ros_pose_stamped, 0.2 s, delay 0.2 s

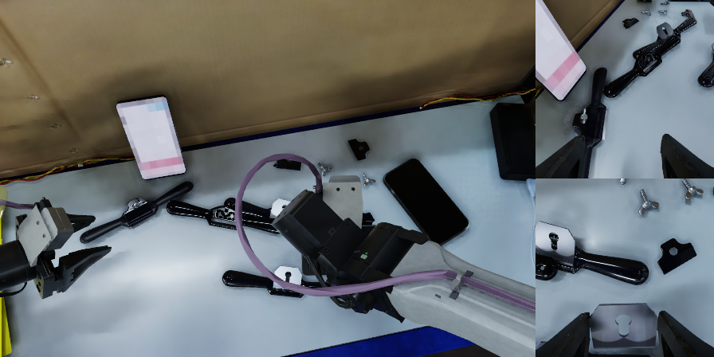R 291 -85 83, 46 -12 -88, -19 -98 3, 43. L 354 262 107, 33 -82 -46, -93 -38 1, 50. Camera 112 50 739, 41 -8 -91, -19 -98 0
right_pose: {position: {x: 0.2910, y: -0.0849, z: 0.0834}, orientation: {x: 0.965, y: -0.088, z: 0.243, w: 0.039}}
right_gripper: {position: 0.0431}
left_pose: {position: {x: 0.3538, y: 0.2619, z: 0.1074}, orientation: {x: 0.710, y: -0.475, z: 0.430, w: 0.293}}
left_gripper: {position: 0.0496}

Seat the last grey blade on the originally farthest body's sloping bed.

right_pose: {position: {x: 0.3038, y: -0.0895, z: 0.1013}, orientation: {x: 0.949, y: -0.079, z: 0.302, w: 0.031}}
right_gripper: {position: 0.0386}
left_pose: {position: {x: 0.3698, y: 0.2236, z: 0.0959}, orientation: {x: 0.691, y: -0.602, z: 0.325, w: 0.231}}
left_gripper: {position: 0.0443}
